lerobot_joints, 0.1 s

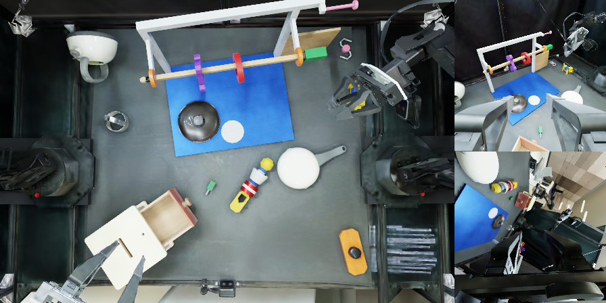R joints -75 -12 41 63 98 120, 124 -226 248, -58 74 -34, -52 -2 85, 45. L joints -55 3 -11 71 115 -94, -128 149 394, 81 -47 -34, -50 -87 1, 40. Camera 3 -10 870, 6 1 -100, 0 -100 -1
{"right_j1.pos": -74.7, "right_j2.pos": -12.1, "right_j3.pos": 40.8, "right_j4.pos": 62.8, "right_j5.pos": 98.0, "right_j6.pos": 120.3, "right_grip.pos": 72, "left_j1.pos": -54.6, "left_j2.pos": 3.5, "left_j3.pos": -10.6, "left_j4.pos": 71.1, "left_j5.pos": 115.3, "left_j6.pos": -93.6, "left_grip.pos": 64}

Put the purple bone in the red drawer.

{"right_j1.pos": -80.7, "right_j2.pos": -8.0, "right_j3.pos": 44.0, "right_j4.pos": 68.3, "right_j5.pos": 99.5, "right_j6.pos": 124.2, "right_grip.pos": 73, "left_j1.pos": -54.6, "left_j2.pos": 3.5, "left_j3.pos": -10.6, "left_j4.pos": 71.1, "left_j5.pos": 115.3, "left_j6.pos": -93.6, "left_grip.pos": 64}
